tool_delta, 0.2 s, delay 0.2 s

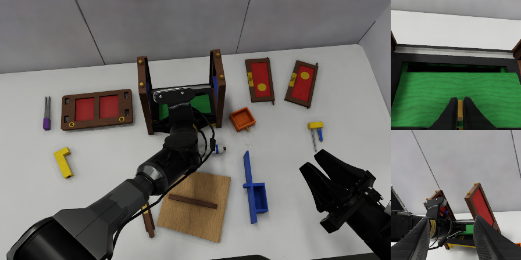R 198 458 125, -62 -1 78, 71 40 58, 40. L -24 658 316, -2 70 72, 99 -9 12, 4. Camera 760, 0 93 37, 100 -1 0

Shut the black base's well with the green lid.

R500500500500500500501 L505499499500502501496
